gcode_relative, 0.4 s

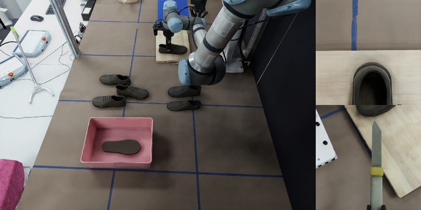R 158 -269 102, 12 23 -97, 88 -47 0, 17. L 357 -40 49, 0 0 -100, 4 -100 0, 74. Camera 382 1123 1031, 2 -57 -82, -100 -3 -1

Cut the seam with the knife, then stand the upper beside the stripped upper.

T1 G91 G1 X0.0 Y0.0 Z0.0 A0.0 B0.0 C0.0 S0.3
T2 G91 G1 X0.3 Y-0.4 Z-0.3 A0.0 B0.0 C0.0 S70.1
